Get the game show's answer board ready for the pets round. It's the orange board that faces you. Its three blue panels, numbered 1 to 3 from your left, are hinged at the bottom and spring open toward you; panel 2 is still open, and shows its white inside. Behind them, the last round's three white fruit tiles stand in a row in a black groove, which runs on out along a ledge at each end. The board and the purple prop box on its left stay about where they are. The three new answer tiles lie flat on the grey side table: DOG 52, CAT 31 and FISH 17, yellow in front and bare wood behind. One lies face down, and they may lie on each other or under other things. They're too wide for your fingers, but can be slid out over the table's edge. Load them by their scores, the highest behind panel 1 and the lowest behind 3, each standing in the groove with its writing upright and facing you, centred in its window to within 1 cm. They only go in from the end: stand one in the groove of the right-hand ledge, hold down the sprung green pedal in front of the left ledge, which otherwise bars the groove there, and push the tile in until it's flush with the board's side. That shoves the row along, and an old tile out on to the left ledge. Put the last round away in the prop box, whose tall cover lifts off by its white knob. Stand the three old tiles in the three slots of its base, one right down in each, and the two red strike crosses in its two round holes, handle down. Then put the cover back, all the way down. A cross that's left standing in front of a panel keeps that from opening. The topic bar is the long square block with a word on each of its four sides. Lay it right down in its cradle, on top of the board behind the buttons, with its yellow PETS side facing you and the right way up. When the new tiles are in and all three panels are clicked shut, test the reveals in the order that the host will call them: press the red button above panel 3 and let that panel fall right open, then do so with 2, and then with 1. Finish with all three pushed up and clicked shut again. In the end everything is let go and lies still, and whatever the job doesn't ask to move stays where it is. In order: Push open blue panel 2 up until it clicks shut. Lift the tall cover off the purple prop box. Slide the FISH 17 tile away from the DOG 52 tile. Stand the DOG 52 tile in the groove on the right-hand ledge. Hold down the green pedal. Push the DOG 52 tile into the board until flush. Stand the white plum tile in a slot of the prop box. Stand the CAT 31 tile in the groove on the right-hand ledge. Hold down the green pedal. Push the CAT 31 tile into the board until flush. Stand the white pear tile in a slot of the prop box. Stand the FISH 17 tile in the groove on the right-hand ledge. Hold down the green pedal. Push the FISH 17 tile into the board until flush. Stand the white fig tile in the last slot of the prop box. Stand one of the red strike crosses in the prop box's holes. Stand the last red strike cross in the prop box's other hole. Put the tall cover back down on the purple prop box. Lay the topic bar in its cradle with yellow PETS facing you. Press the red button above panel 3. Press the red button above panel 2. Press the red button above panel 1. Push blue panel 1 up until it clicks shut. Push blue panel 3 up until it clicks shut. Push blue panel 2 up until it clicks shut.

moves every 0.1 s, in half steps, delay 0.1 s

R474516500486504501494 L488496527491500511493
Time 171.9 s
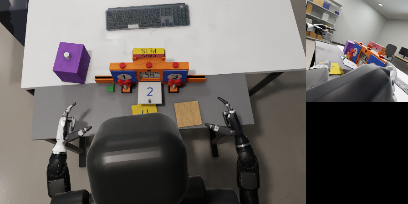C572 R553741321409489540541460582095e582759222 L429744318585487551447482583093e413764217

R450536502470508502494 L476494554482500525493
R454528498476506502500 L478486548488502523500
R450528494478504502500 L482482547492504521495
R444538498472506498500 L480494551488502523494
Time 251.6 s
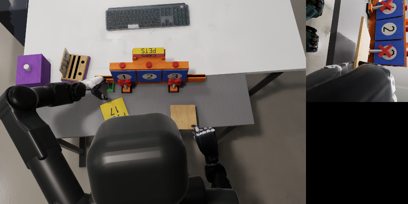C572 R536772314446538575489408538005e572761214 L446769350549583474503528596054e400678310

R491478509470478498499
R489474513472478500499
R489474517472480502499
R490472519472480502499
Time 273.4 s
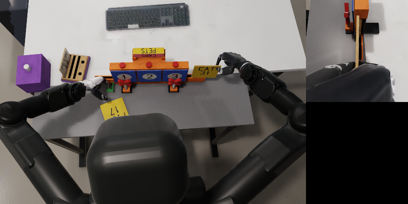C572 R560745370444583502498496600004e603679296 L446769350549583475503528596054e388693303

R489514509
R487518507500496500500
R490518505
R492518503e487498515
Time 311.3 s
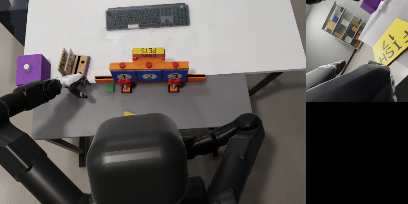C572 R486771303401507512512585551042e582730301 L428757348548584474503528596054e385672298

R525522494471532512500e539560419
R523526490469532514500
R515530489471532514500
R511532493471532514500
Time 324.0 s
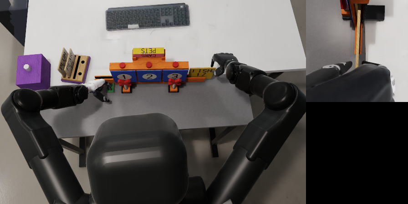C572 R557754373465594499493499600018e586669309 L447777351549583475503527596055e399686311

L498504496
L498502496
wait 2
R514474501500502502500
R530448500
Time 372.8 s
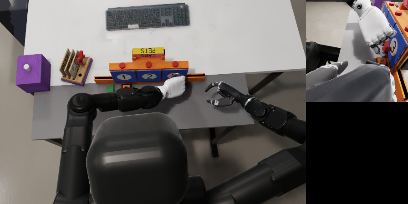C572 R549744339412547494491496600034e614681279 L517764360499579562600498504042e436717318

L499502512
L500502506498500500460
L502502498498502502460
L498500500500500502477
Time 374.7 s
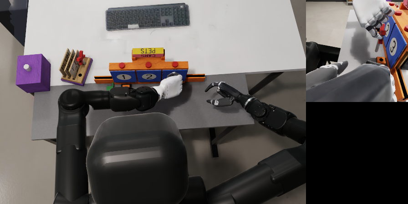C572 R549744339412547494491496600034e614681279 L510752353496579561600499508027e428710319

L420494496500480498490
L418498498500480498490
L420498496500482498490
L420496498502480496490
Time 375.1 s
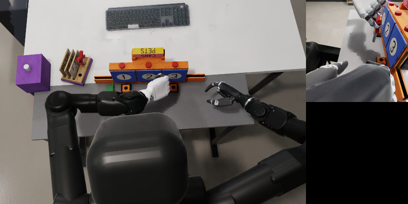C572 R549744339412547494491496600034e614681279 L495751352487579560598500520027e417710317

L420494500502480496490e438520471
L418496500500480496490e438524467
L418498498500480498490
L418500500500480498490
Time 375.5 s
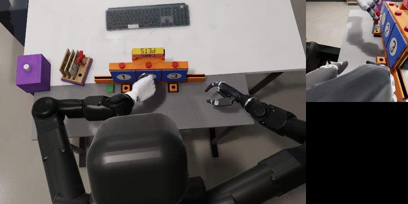C572 R549744339412547494491496600034e614681279 L483750351481579559595499531027e408711312

L422496502502480496490
L417494503502480498490
L417496505502480498490e447518458
L417496509502478498490e449522456
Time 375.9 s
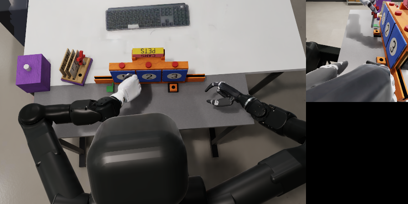C572 R549744339412547494491496600034e614681279 L466749352473578556590499544027e397712306

L419502506500478496490
L419502510500480498490
L419498514502480498490
L420496518502480498490
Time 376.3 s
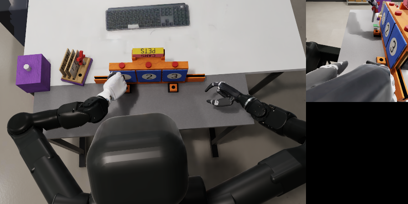C572 R549744339412547494491496600034e614681279 L453750353467578553584499554027e389713300

L422498522502480498490
L422498526502480496490e469508463
L422498526502480496490e473510464
L424504528500480498490
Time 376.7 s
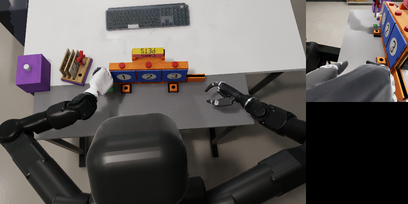C572 R549744339412547494491496600034e614681279 L438748357461578549576497565027e383712293

L425504532500480498490
L427500536500482498490
L431498541500482498490
L437498541502484500490
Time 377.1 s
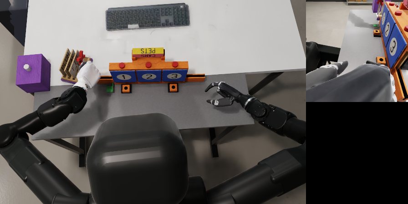C572 R549744339412547494491496600034e614681279 L424750364455579543567498574027e380711290

L447498538502486500490
L459496531502490498490
L470500528504492498490
L476506522504494498490
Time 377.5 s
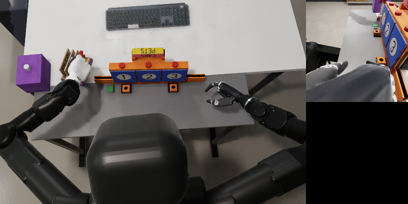C572 R549744339412547494491496600034e614681279 L416751369452579539561498579027e380711290

L482510519
L489510515502498500490
L491508513
L495506510
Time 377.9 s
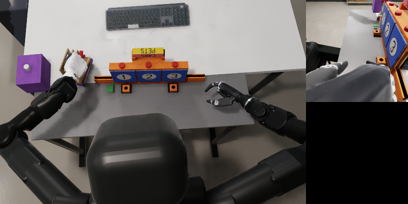C572 R549744339412547494491496600034e614681279 L413752372451579538559498580027e380711290

L497508508
L499512508
L500516506
L500512504e504518498
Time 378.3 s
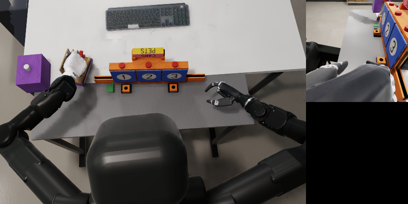C572 R549744339412547494491496600034e614681279 L412753374451578539559497581027e380712291

L502508502e504516498
L504504500
L502502502
hold
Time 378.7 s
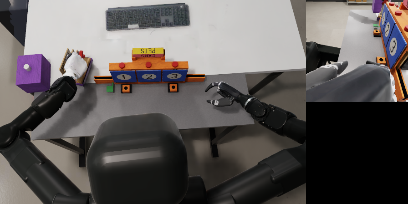C572 R549744339412547494491496600034e614681279 L412754373451578539560498580027e381713290

hold
hold
hold
hold
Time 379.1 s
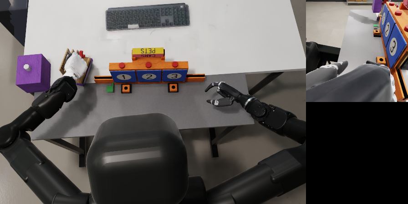C572 R549744339412547494491496600035e614681279 L412755374451578539560497580027e381714291

hold
L504494498500486498490
L506492496500474500490
L508498499502482500490
L512508503
L500508502
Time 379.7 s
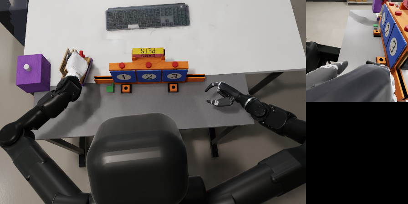C572 R549744339412547494491496600035e614681279 L412754373447578533550497586027e383716292

L498508504
L496512504
L498512502
L498508500
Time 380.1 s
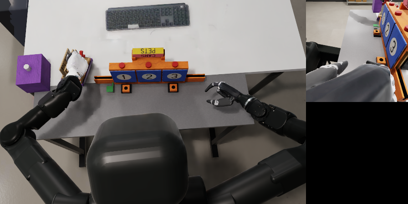C572 R549744339412547494491496600035e614681279 L412756374447578534550496587027e384717292

Le502510496
Le502510496
L500504498
hold
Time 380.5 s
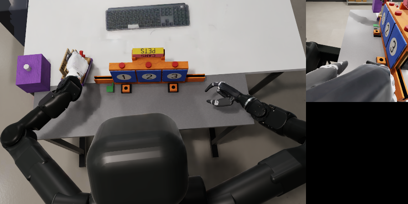C572 R549744339412547494491496600035e614681279 L412756374448578534550496586027e384718292

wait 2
L498504500
L498510500
L498512502
L498512502
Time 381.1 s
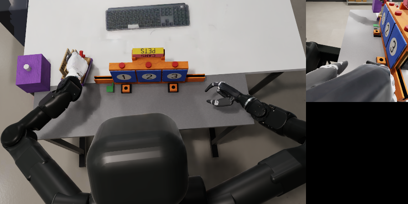C572 R549744339412547494491496600035e614681279 L411757374447578533549497587027e384718292

L502512502
L502514500
L502516500
L500516500
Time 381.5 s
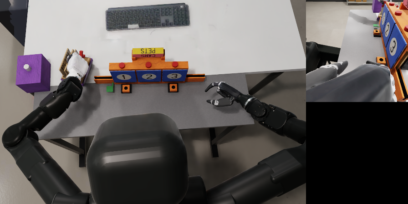C572 R549744339412547494491496600035e614681279 L411759375447578534550496587027e385719292

L500512498
L500508498
L500504498
L500504498
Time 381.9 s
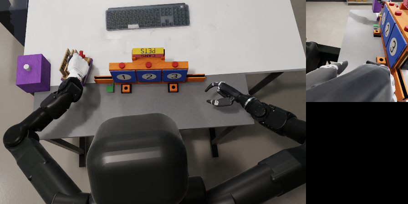C572 R549744339412547494491496600035e614681279 L411760375447578534550496587027e385721292

L500504498
L500504498
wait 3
L500508500498498500490
L500514500498492500490
L500516500500490500490
L502510500500494500490
L500504500500498498519
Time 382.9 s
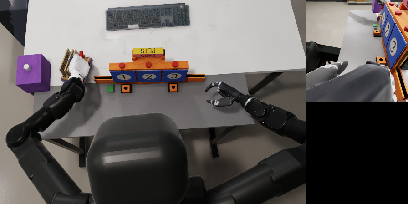C572 R549744339412547494491496600035e614681279 L411763375446578532546496589027e387722292

L500500500500498498519e504510498
L500500502500498500515e504510498
L502498502500500500505
L500494504
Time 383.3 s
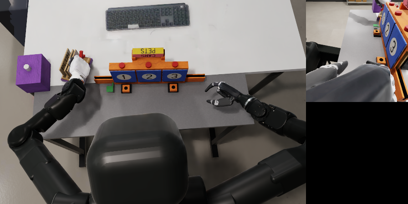C572 R549744339412547494491496600035e614681279 L412764374446578531546497589035e387724292

L500494504
L498496502
hold
hold
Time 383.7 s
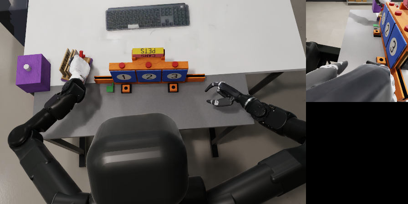C572 R549744339412547494491496600035e614681279 L412764374446578531546496589035e387724292

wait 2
L513492493
L525486488
L531460484
L535436485502500496500
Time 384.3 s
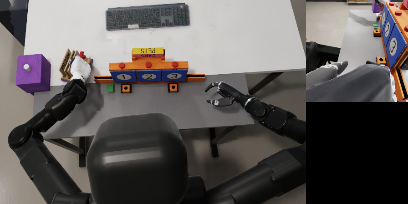C572 R549744339412547494491496600035e614681279 L413763372445578529545499589035e387723292

L505430492505490484500
L466442497504480474500e481494484
L438468497502474472500e480506472
L438490495500474470500
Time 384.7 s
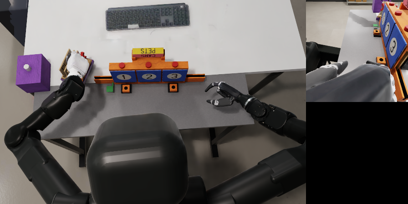C572 R549744339412547494491496600035e614681279 L412749372454584528536489593035e385721291

L438504493498472470505
L438504497500472470505
L438502501500474470505
L438504499501474468500e496522480
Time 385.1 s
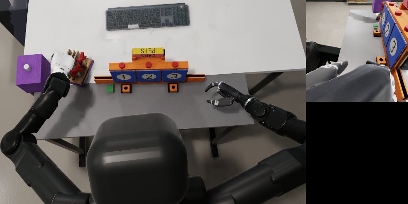C572 R549744339412547494491496600035e614681279 L403750371466592521519485597037e383722288

L438502501503472468505e501526482
L442506499501474468500
L450508500499476468505
L448500502500474470500
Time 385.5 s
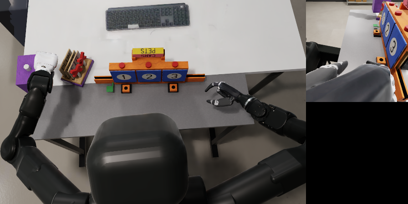C572 R549744339412547494491496600035e614681279 L392750372483597517499483598039e382725285

L444494502502474470500e504510498
L442492501502474470500e506508500
L446496500501474468500
L452498498499476466500
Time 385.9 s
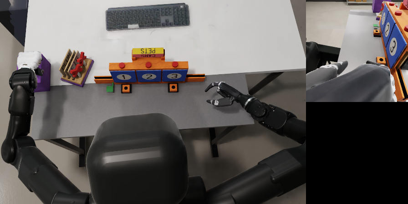C572 R549744339412547494491496600035e614681279 L380748373499598517478483596040e382725284

L448496500501474468505
L446492502501474468505
L446494504502474470500
L452496504502478476500e507492517
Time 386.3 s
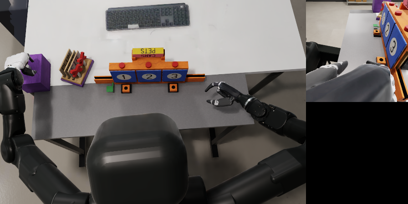C572 R549744339412547494491496600035e614681279 L370748372520596518457492590042e382724285

L463498505502484480500e509494515
L479504506501488484500
L487508507501490486500
L489508507503492488500
